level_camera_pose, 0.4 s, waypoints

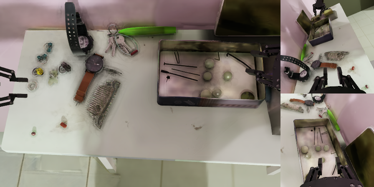R 203 601 301, -75 52 41, 30 -28 91, 30. L -257 596 255, 95 30 7, -4 34 -94, 23. Camera 708, -4 93 37, 100 4 0
R551650325425552541530472591030 L436649314595530507496534406023

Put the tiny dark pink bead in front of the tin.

R546651329450583525515480597029 L436656310570572495468525409022
